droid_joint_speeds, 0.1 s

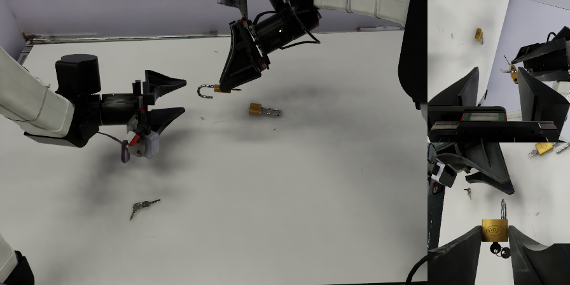R joints 22 132 114 -53 -65 -37, 387 2 133, -21 89 -39, 87 -2 -50, 36. L joints -10 109 41 43 67 99, 382 92 98, 18 -97 -16, 26 -11 96, 57. Camera -106 24 535, 65 0 -76, -2 -100 -2

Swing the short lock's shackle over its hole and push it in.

[0.01, 0.01, 0.06, -0.05, -0.08, -0.09, 0.86, -0.18, -0.16, 0.23, -0.45, -0.20, -0.40, 0.31]
